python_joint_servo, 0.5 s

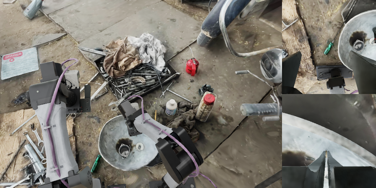R joints 30 91 55 -36 8 22, 267 -17 -3, 33 4 -94, 11 -99 0, 3. L joints 11 87 110 -87 6 11, 282 201 253, 46 -2 -89, -3 -100 1, 87. Camera -87 -28 852, 57 -4 -82, -10 -99 -2
right.servo_j([0.527, 1.587, 0.967, -0.636, 0.133, 0.390])
right.gripper.move(0.003)
left.servo_j([0.187, 1.510, 1.927, -1.512, 0.106, 0.186])
left.gripper.move(0.087)

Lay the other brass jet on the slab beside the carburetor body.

right.servo_j([0.542, 1.559, 0.944, -0.608, 0.022, 0.039])
right.gripper.move(0.000)
